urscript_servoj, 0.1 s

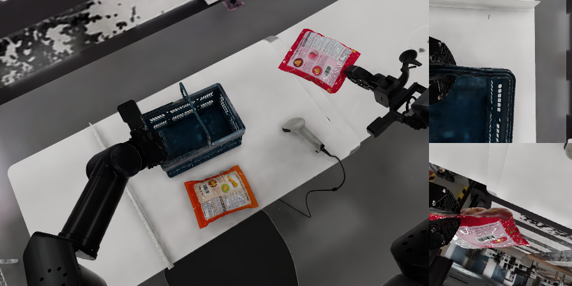R joints -29 -97 77 -83 19 -4 -36, 427 -622 253, 92 7 -38, 32 39 86, 5. L joints -78 15 -94 -58 127 34 47, 596 22 154, 38 -7 -92, -10 -99 4, 12. Camera 225 17 1068, 27 -17 -95, -54 -84 0
servoj([-0.5002, -1.6892, 1.3477, -1.4542, 0.3256, -0.0647, -0.6314]) # right
rq_move(242) # right
servoj([-1.3590, 0.2557, -1.6387, -1.0095, 2.2093, 0.5971, 0.8218]) # left
rq_move(222) # left

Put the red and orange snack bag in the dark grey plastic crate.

servoj([-0.5176, -1.6635, 1.3100, -1.4215, 0.4303, -0.1204, -0.6376]) # right
rq_move(254) # right
servoj([-1.3565, 0.2572, -1.6400, -1.0091, 2.2094, 0.5960, 0.8239]) # left
rq_move(255) # left
